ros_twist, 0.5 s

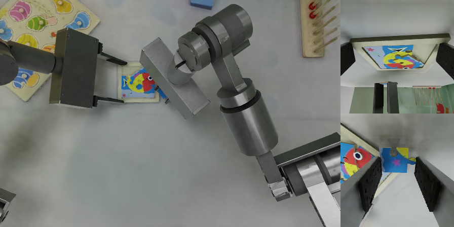R 498 -42 45, -4 14 -99, -79 -60 -5, 37. L 533 74 22, -7 -65 -76, 100 -9 -1, 94. Camera 380 -38 789, 9 -2 -100, -2 -100 2

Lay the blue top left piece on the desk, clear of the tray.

right_twist: {linear: {x: -0.045, y: -0.190, z: -0.027}, angular: {x: 0.00, y: 0.00, z: 0.00}}
right_gripper: {position: 0.034}
left_twist: {linear: {x: 0.000, y: 0.000, z: 0.000}, angular: {x: 0.00, y: 0.00, z: 0.00}}
left_gripper: {position: 0.094}
